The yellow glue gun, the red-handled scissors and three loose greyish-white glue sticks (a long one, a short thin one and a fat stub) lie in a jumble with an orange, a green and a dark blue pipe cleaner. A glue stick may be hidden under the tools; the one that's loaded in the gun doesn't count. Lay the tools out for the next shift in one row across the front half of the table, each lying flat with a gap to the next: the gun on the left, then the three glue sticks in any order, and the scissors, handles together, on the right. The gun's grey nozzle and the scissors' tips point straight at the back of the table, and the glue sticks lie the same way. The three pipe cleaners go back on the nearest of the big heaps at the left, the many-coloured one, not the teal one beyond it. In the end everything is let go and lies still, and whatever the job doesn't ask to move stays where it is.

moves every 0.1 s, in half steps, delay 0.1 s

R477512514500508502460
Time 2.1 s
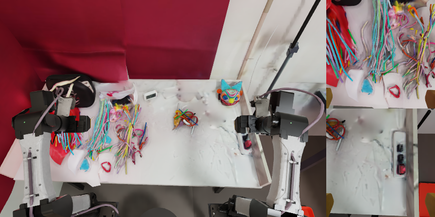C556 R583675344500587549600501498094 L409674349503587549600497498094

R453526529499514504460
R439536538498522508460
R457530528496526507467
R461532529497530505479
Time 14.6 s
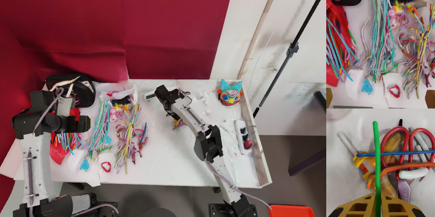C556 R517729393526591533567508426004 L409674349503587549600497498094

R500508500
R502508500
R500508500
R500506500
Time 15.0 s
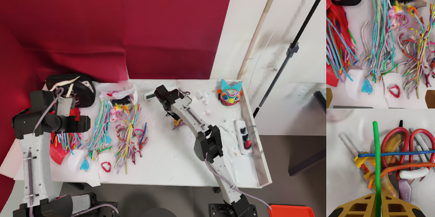C556 R517728393527590534567508426004 L409674349503587549600497498094

R500504500
R500504500
R500504500
R500504500
R500504500
R489500496494484499500
R478496489490468498500
R466494485488454498500
R459490481486446497500
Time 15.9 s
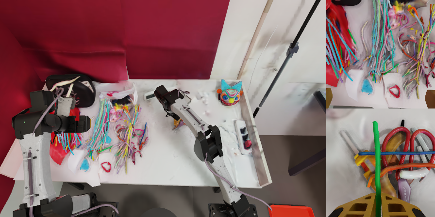C556 R516729393526590534572506430004 L409674349503587549600497498094

R458482477486442497500
R457472479488440498500
R459466479490440500500
R457466481492438500500
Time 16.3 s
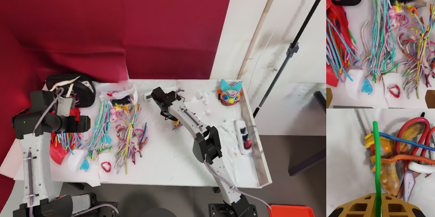C556 R510730391520592533587499451004 L409674349503587549600497498094

R457466481494438501500
R457468479494438499500
R458470477494438499500
R458472477494436499500
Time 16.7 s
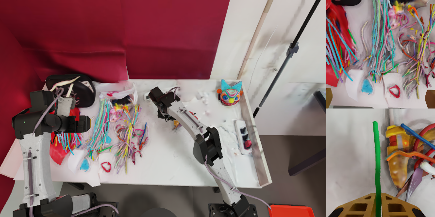C556 R504727389512593534597496477004 L409674349503587549600497498094

R458472477496436499500
R458470475498436500500
R456468475498436500500
R456468475500436500500
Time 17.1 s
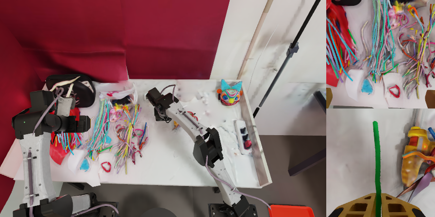C556 R498726386505594535600493505004 L409674349503587549600497498094

R456468477502438500500
R456468475502438500500
R456466475504438501500
R456468475504436501500
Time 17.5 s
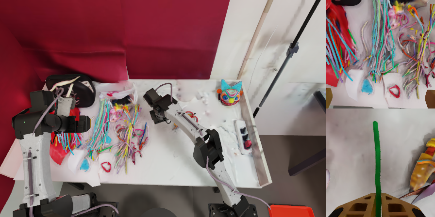C556 R492724384497593535594491532004 L409674349503587549600497498094

R459468473506436499500
R459468473506436499500
R457468473508436500500
R456468475508436500500
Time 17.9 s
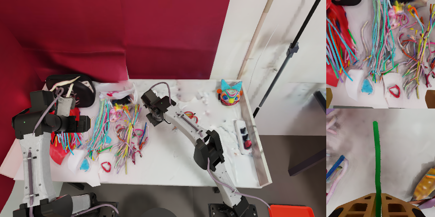C556 R487722382489593536581488557004 L409674349503587549600497498094

R457468473510438500500
R457468473512438500500
R457468471512438500500
R457468471514436501500
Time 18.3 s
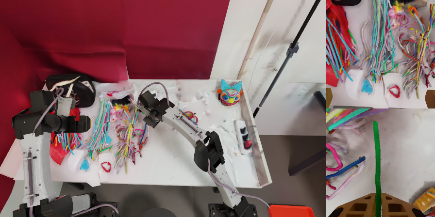C556 R481720379481591537562482576004 L409674349503587549600497498094

R457474471514438501500
R457480469515438499500
R457500469516438499500
R457518469516438499500
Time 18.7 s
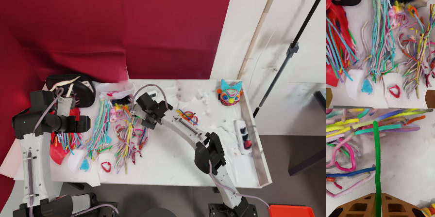C556 R475720377473588538539474588004 L409674349503587549600497498094

R473532472511454498500
R484534476504468499500
R491524482502480502500
R493512484501486506500
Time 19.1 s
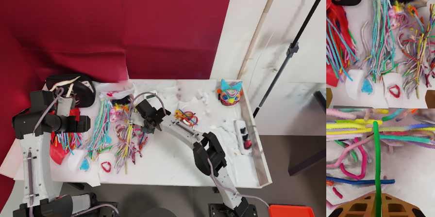C556 R471728375468587537521468592004 L409674349503587549600497498094

R493506486499488506500
R493500486499490506500
R490494490500492508500
R492500488498492508500
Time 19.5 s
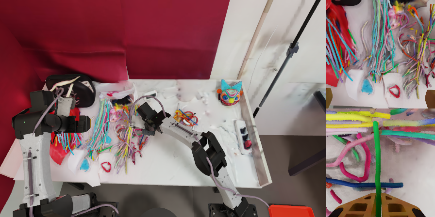C556 R471732375468587537519467593004 L409674349503587549600497498094

R493500486499492506500
R492498488499492506500
R492494488499492506500
R490490488499492506500
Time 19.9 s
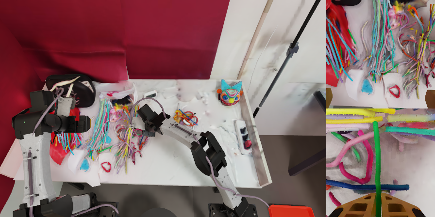C556 R471735375467587537519467593004 L409674349503587549600497498094

R492488488499492506500
R492488488499492506500
R492488488497492505500
R492488488497492505500
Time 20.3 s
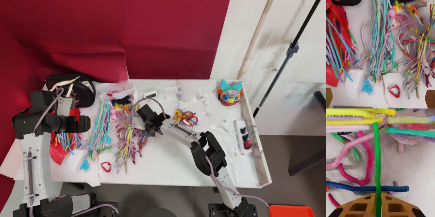C556 R471735375467587538519467592004 L409674349503587549600497498094

R494488489497494505500
R496490491499494504500
R497490495
R498492500
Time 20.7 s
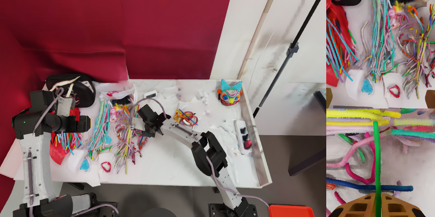C556 R471734373465587535517469593004 L409674349503587549600497498094

R498496502
hold
hold
R500500502500502500514
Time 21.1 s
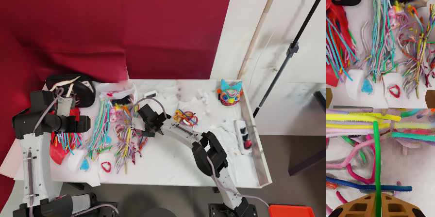C556 R470734373464586535516469594004 L409674349503587549600497498094

R500500502500502500513
R500500502500502500507
hold
hold
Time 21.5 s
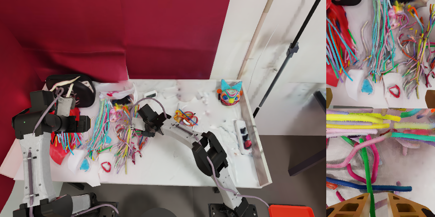C556 R470733373464586535516469594016 L409674349503587549600497498094

hold
R497494505
R494490507
R492478511
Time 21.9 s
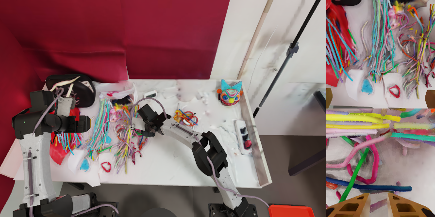C556 R470733373464586535516469594016 L409674349503587549600497498094

R489472512
R492462511
R494458507
R523452507494506501500
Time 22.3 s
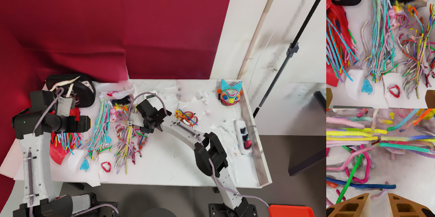C556 R469724374462585536517468593016 L409674349503587549600497498094

R551444511489512502500
R575466513485516505500
R586468528487522512500
R597486526487524514500
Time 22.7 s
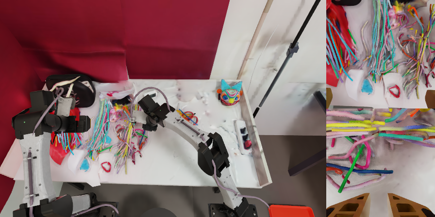C556 R475719374465588533519473594016 L409674349503587549600497498094

R576508516486520509500
R572526509482518509500
R575530511480518508500
R589526516480522510500
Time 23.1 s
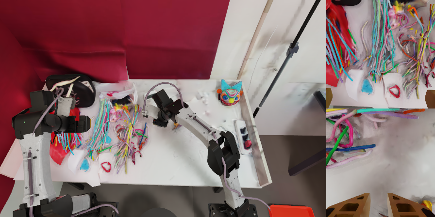C556 R488718377464588532530479593016 L409674349503587549600497498094

R570514517484518509500
R569512514486518509500
R571516511484518509500
R585522513481522510500
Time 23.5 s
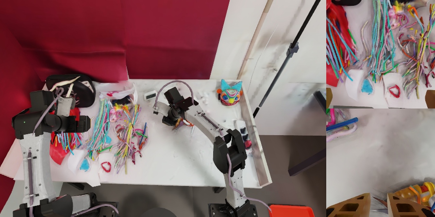C556 R500721380464589529539486591016 L409674349503587549600497498094

R571516513484518509500
R569518510484518509500
R572518509482518509500
R586524510480522508500
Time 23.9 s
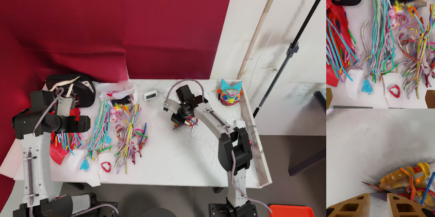C556 R511723383464589527548493587016 L409674349503587549600497498094

R572520507482518507500
R571524504480518506500
R573528503480518508500
R578530508480520508500
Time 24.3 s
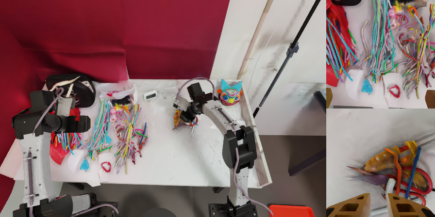C556 R522724386464590525556500583016 L409674349503587549600497498094

R570532506480518506500
R553544503480514506500
R536552503482510507500
R532558503483510505500
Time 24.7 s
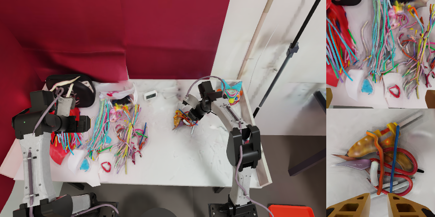C556 R533725388464590524563505577016 L409674349503587549600497498094

R530564502481510504500
R528564502481508502500
R524562501483508503500
R522558501485508503500
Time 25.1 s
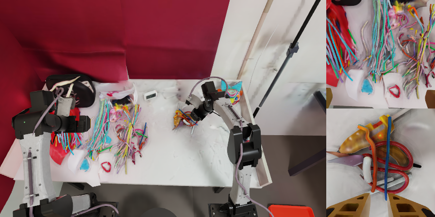C556 R536728388464591522565507575016 L409674349503587549600497498094

R522554501485508505500
R523556499483508505500
R523558497483508503500
R517554497483506503500
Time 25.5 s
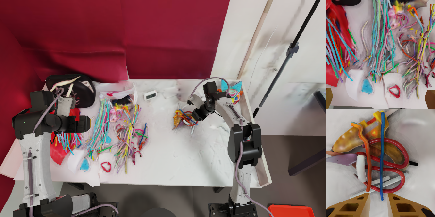C556 R538729390464591522567509574016 L409674349503587549600497498094

R513548495485506503500
R511546496487504503500
R511542496487504503500
R511542496487504501500
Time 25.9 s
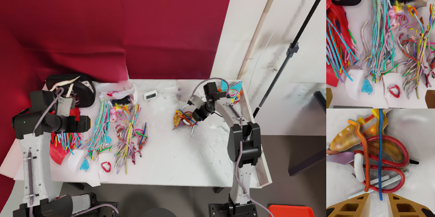C556 R538730390464591521567510574016 L409674349503587549600497498094

R513542497487504501500
R511536496489504502500
R507520497494504501500
R501506496
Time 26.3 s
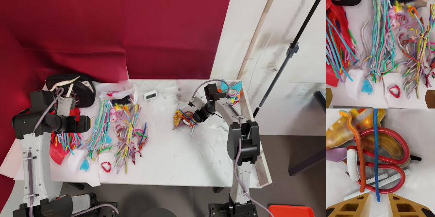C556 R540735389464591518568513572016 L409674349503587549600497498094

R499504496
R499504496
hold
hold
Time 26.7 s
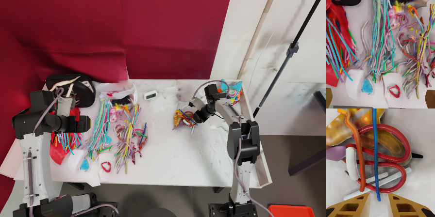C556 R540736389464592517569514571016 L409674349503587549600497498094

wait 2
R487514505500496500500
R475532511
R475540513
R476538507
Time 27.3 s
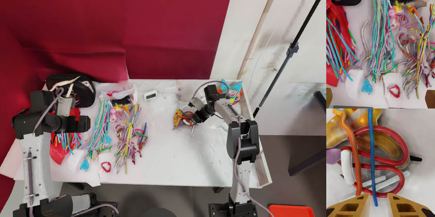C556 R540739390463591518569514571016 L409674349503587549600497498094

R479524504
R481514502
R486512499
R486512497
